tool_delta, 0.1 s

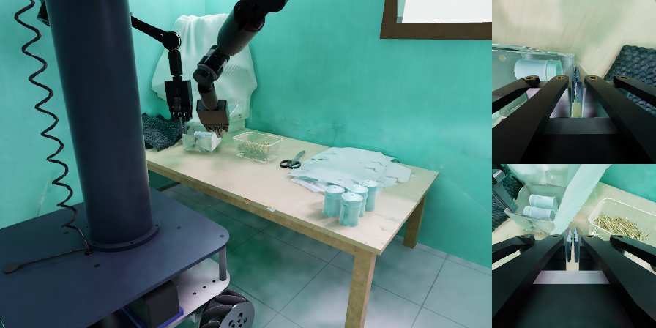R -94 341 1182, 6 66 75, 100 -1 -7, 3. L -250 374 1310, 6 100 -3, -98 6 19, 2. Camera 452, 0 36 93, 100 0 0

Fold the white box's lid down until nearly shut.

R512488491502505499501 L500500500500500500498
